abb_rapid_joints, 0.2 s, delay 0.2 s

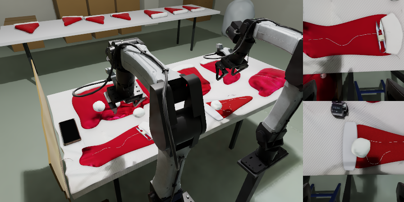R joints -12 84 86 -74 -4 -10, 305 -284 232, 31 1 -95, -2 -100 -1, 93. L joints -2 85 87 -75 1 -1, 309 216 237, 30 -3 -95, -2 -100 2, 75. Camera -230 419 659, 71 -41 -57, -50 -86 0
T_ROB_R: MoveAbsJ [-12.4,84.3,85.9,-73.9,-4.2,-10.4], vmax, fine, tool0;
T_ROB_R: g_MoveTo 92.5;
T_ROB_L: MoveAbsJ [-2.4,84.7,87.1,-75.0,0.7,-1.4], vmax, fine, tool0;
T_ROB_L: g_MoveTo 75.1;

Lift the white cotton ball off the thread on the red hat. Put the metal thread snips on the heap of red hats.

T_ROB_R: MoveAbsJ [-12.5,100.2,81.8,-66.6,-1.1,-7.3], vmax, fine, tool0;
T_ROB_R: g_MoveTo 91.4;
T_ROB_L: MoveAbsJ [-13.7,104.1,86.9,-68.6,-1.3,-19.5], vmax, fine, tool0;
T_ROB_L: g_MoveTo 52.1;
